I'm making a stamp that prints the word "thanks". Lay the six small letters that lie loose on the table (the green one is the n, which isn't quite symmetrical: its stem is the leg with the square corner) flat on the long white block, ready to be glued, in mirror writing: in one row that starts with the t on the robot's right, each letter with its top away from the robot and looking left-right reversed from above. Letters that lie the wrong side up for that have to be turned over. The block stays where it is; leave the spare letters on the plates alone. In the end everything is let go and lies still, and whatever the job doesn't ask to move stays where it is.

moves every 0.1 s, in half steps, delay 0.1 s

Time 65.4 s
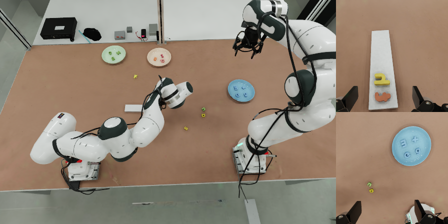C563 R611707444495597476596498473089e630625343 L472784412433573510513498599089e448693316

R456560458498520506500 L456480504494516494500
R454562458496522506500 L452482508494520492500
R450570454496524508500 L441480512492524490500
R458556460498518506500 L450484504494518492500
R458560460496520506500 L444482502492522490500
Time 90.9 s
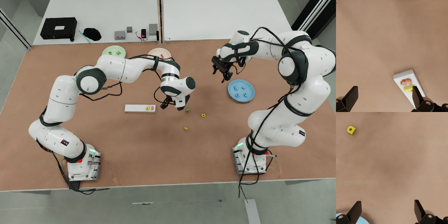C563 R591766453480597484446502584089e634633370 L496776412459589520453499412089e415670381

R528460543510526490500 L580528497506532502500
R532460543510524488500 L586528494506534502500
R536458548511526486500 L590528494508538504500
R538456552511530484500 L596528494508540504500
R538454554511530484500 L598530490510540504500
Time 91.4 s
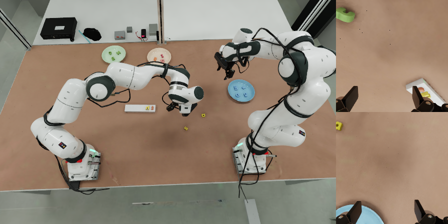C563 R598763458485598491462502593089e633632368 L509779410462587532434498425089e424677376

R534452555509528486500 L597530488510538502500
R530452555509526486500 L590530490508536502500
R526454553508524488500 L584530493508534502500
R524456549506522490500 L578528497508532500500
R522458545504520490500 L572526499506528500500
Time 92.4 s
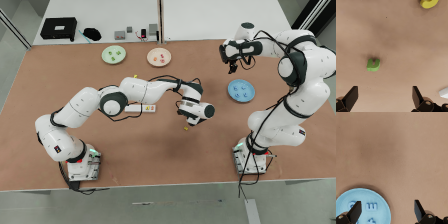C563 R609758468497600500490500599089e633632367 L531784405472582549411497454089e437688364

R505470526498508496500 L542544500504512494500
R503472524498506496500 L538538504504510494500
R501474524 L534538503504510494500
R501476524 L532536501502508494500
R501476524 L530532501502508494500
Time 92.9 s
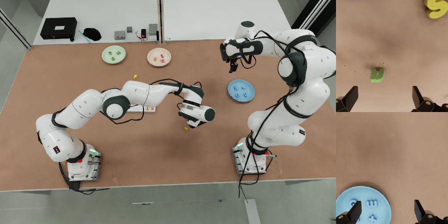C563 R610757469499600500493500600089e633632367 L534789405474582551409497458089e439691363

R499478524 L528532503502506494500
R499478522 L528532503504506494500
R497478522 L526532503504506494500
R497480522 L526532501504506494500
R495482522 L524530501502506494500
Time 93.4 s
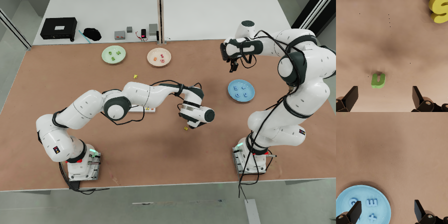C563 R611756470500600500493500600089e633632367 L534791405474582551409497458089e440693362

R495488516 L524528501502506494500
R496498510 L524524503502504494500
R498504504 L524522503504504494500
R498508502 L524522503504506494500
R500506500 L524520501504506494500
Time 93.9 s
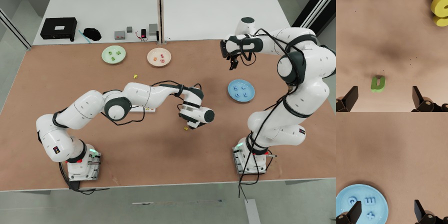C563 R610753472500600500494500600089e633632368 L534793405474582551409497458089e440694362

L524520501504506494500
L524518501502504494500
L518518499
L512514498
L508508498
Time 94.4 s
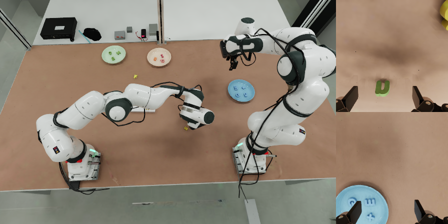C563 R610754472500600499494501600089e633632369 L537795405477582553408499461089e441696362

L504502498
L502496498
L500494498
L498496498
L496498500
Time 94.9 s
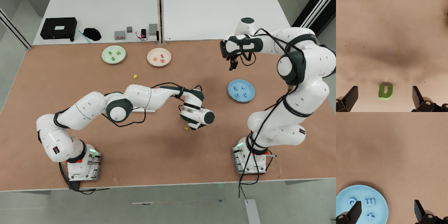C563 R610754472500600499494501600089e633632369 L538796405478582553408500461089e441697362

L494500500
L494500500
L494500500
L494500500
L494500500
L494498502502502502460
L494496504500504502460
L496496502500504502460
L496496502500504502460
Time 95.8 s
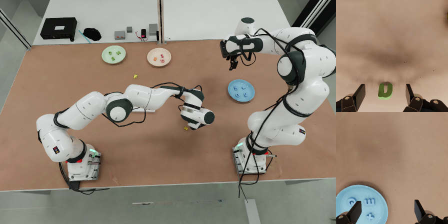C563 R610754473500600499494501600089e633632369 L538796405477582553408500460062e441697362

L498494502500504502460
L498494500500504500460
L498494500500504500471
R500500496 L498496500500504502478
R500502496 L498496500500502502478
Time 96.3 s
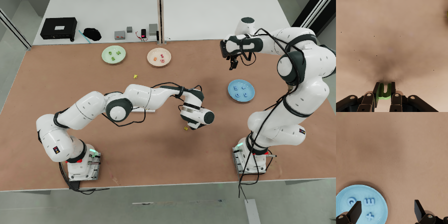C563 R610754473500600500494500600089e633632369 L537796406477582553408500461022e441697362

L498496500500502500478
L500486500
L500478500
L502462502
L500450500
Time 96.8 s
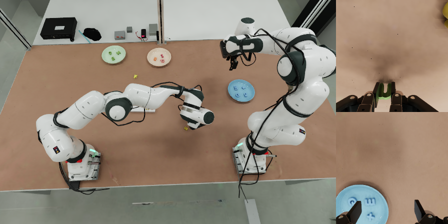C563 R610754472500600499494501600089e633632369 L537794406478582553408500461022e440696363

L494442500496502500490
L484438497494502500490
L472442497488502498490
L462450496484502497490
L450466494478502495490
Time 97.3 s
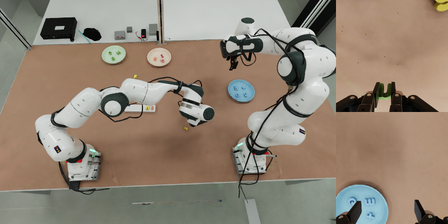C563 R610754472500600500494500600089e633632369 L537784407480583553407501464022e437688366

L444478494472504493490
L434490491468506491490
L428496491464506491490
L418500491460508488490
L412500490456508488490
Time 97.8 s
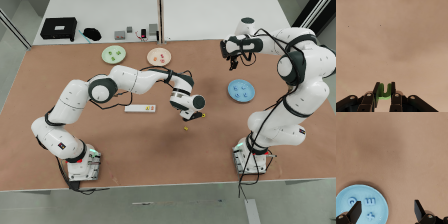C563 R610754472500600500494500600089e633632369 L528781408486590541405500468022e424677376

L406498492453510486490
L402496494451510486490
L428492493462506488490e409460534
L430492493460506488490e411468530
L430490489458506488490
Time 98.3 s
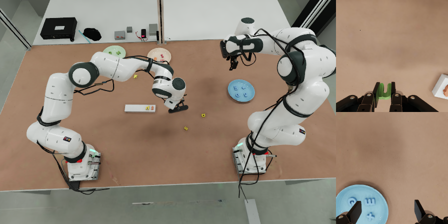C563 R610754472500600500494500600089e633632369 L510782408495599516403499475022e403669388

L452486488466506491490
L446484496464506489490
L438484497458506488490
L458486498464504489490
L452488502460504488490
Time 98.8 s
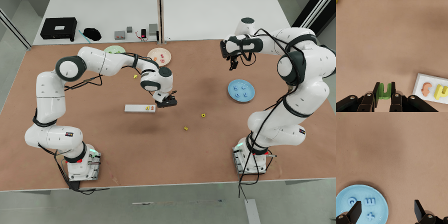C563 R610754472500600500494500600089e633632369 L496782407498600495402498482022e388667393

L448490500455504486490
L468492495460502488490
L462492496454502488490
L456492494448504488490
L474492493456502488490
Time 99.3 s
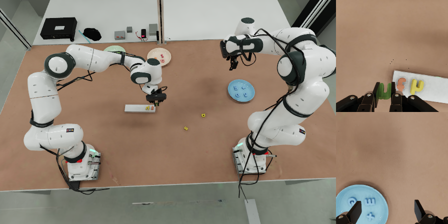C563 R610754472500600500494500600089e633632369 L482781408499597476401497488022e374668396

L468490499453502486490
L462488502449502486490
L478486501456502488490
L474486509452502488490
L468486509448502488490
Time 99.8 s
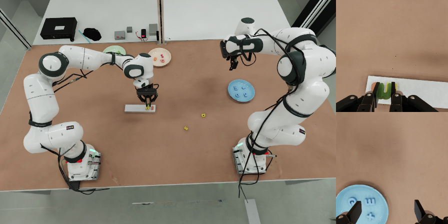C563 R610754472500600500494500600089e633632369 L468782407498589455400496495022e364674400

L462486508446502490490
L461488512446502488490e485574525
L465490513448500488490
L471492513452500490490
L479502513458500492490
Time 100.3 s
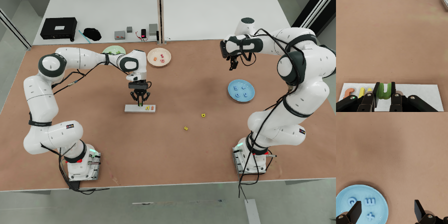C563 R610754472500600500494500600089e633632369 L454780407495575434400496502022e358682402

L487512513462498492490
L498520512466496493490
L504524510468496493490
L514524511474496493490
L520520511478494493490
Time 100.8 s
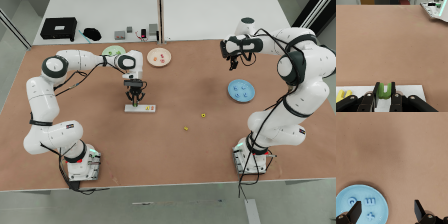C563 R610754472500600500494500600089e633632369 L445783408493564424400496506022e357689404

L528516509482494493490
L530512509486494493490
L530510511488494494490
L530508511488494496490
L528506511490494496490
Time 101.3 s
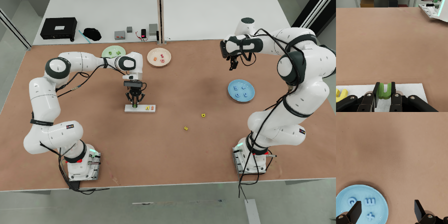C563 R610754472500600500494500600089e633632369 L445786408493561421400497507022e358693405

L528506511490494496490
L528504511490492496490
L528504511490492494490
L528504511490492494490
L528504511490492494490
L524508509490494496490
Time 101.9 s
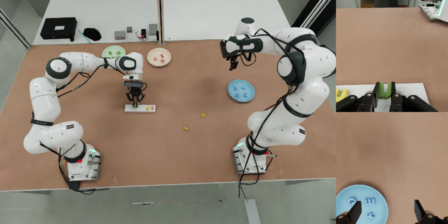C563 R610754472500600500494500600089e633632369 L445786408494560420400498507022e359693405

L516512509494494498490
L506514508
L500512506
L496510508
L496508510
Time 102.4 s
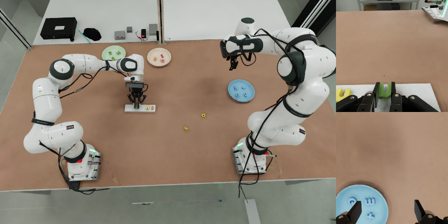C563 R610754472500600500494500600089e633632369 L447789406495557418400499505022e360697406

L498506512
L500506512
L500504512
L502502512
L501502514
L501502514
L501502514
L500502512
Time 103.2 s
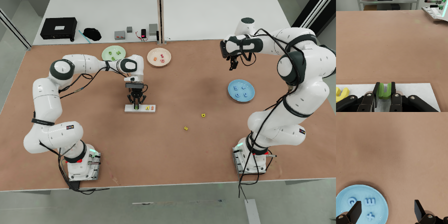C563 R610754472500600500494500600089e633632369 L447790406495556418400499505022e360697406

L498500510
L496500506
L496500504
hold
hold
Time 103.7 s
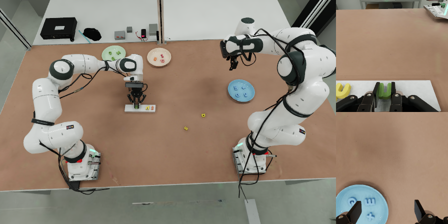C563 R610754472500600500494500600089e633632369 L447790408497557418400500503022e360697406

hold
hold
L500500496
L500500494
L500500494
L500500494
L500500494
L500500496
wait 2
L496500500500502500540
L496502502502502500540
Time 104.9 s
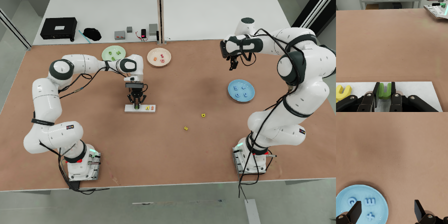C563 R610754472500600500494500600089e633632369 L448790407497557418400500504022e360697406

L496498502502500500540
L498494502500500500540
L498482500500500500540
L496472500500500502529
L493470514504494502515
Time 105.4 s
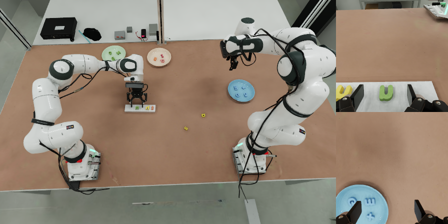C563 R610754472500600500494500600089e633632369 L448790407497558418400501504081e359697406

L489472526508486502500
L484478545516472503500
L483486561524462503500
L479490571526456505500
L477494573528454507500
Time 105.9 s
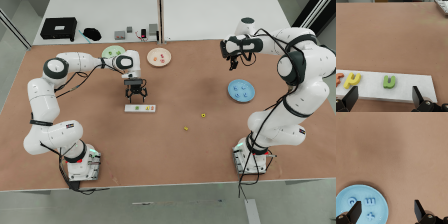C563 R610754472500600500494500600089e633632369 L448787415508565424400502491089e354693404

L477496573528454511500
L481496571529454513500
L483496571527454515500
L485496573527454517500
L483496575527454519500
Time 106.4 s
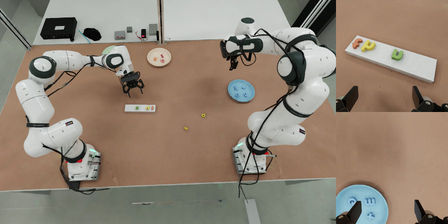C563 R610754472500600500494500600089e633632369 L446787430525577442407502463089e344685400

L481496577527454521500
L479498579525454523500
L475500581523454525500
L473500583523452525500
L472500585523452527500e541436484
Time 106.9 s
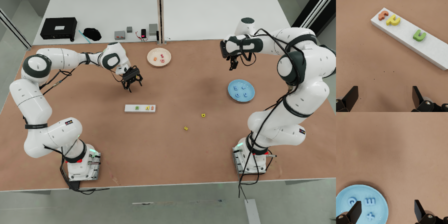C563 R610754472500600500494500600089e633632369 L445787445531588463421502438089e343677396

L474500585521452529500e553438486
L476500585521454531500
L478496585519456531500
L482494585519456531500
L482492585517458529500
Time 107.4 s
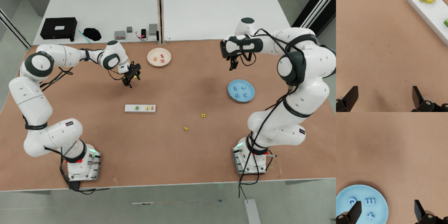C563 R610754472500600500494500600089e633632369 L442788457525595482441500419089e349670395

L482492585515460527500
L485492583513462525500
L485492579511464524500
L487504576509468522500
L487514570507470520500
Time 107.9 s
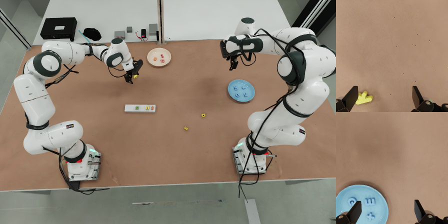C563 R610754472500600500494500600089e633632369 L440788468515599494460500408089e358666395

L485522561505472520500
L488526558503474518500
L492520546501480514500
L496522542502482510500
L498524540502484510500
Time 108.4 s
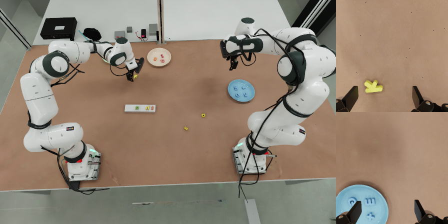C563 R610754472500600500494500600089e633632369 L438791475506600499472500404089e365667396

L499524536500486508500
L501526534500486508500
L503526534500486506500
L503522532500488506500
L501522530500488506500
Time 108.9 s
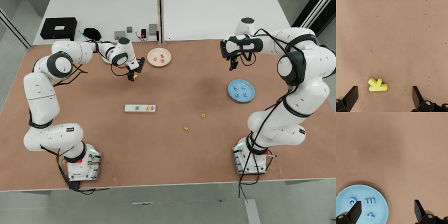C563 R610754472500600500494500600089e633632369 L438793478502600500477501403089e368669397

L501522528498490506500
L501520526498490504500
L501520524498492504500
L503518522500492504500
L501516520500494504500
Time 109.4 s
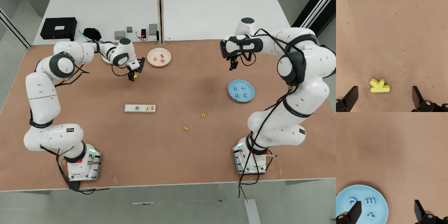C563 R610754472500600500494500600089e633632369 L437795479501600500479500402089e369671398

L503514520500494504500
L503512520500494502500
L503512522500494502500
L501512522500494502500
L501510520500494502500
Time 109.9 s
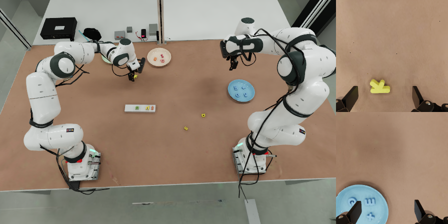C563 R610754472500600500494500600089e633632369 L437796479501600500479500402089e369672399

L503506516
L504500512
L500496508
L498494502
L496496500
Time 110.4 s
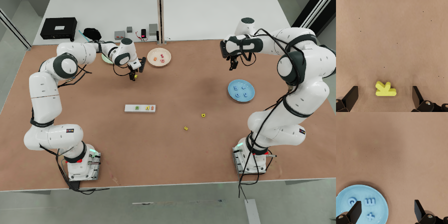C563 R610754472500600500494500600089e633632369 L438797482500600500482500402089e371675400

L498496496
L498498496
L498498496
L498498496
L498498496
L498498496
L498498496
L498498496
L496496496
L496496494500498500500
L496496494500498500460
L496496496500498500460
L496496496500498500460
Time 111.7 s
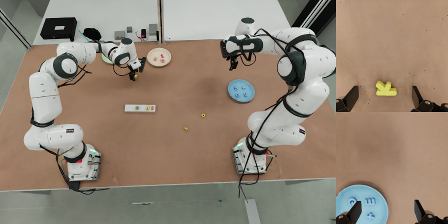C563 R610754472500600500494500600089e633632369 L438797482500600500482500402079e371675400

L496494498500500500460
L496494498500500500460
L496494498500500500460
L496498496498500500467
L498500496498500500468
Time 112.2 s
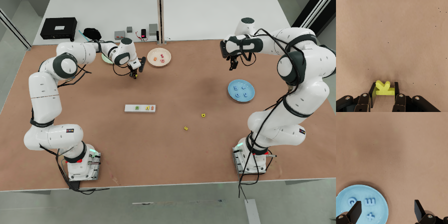C563 R610754472500600500494500600089e633632369 L438797482500600500482500402032e370674400

L500500498498500500468
L502500498500500500468
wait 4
L504488500
L504480500
L502464494500490500490
L501450486498482500490
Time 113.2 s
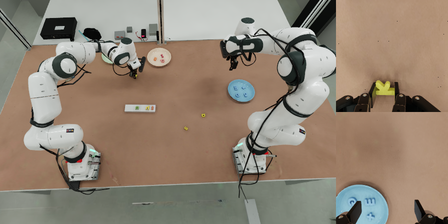C563 R610754472500600500494500600089e633632369 L438795482499600501482500402033e370673399

L499440472498466500490
L498434460496456498490
L496440452498450498490
L494446448498446498490
L494460448498444498490
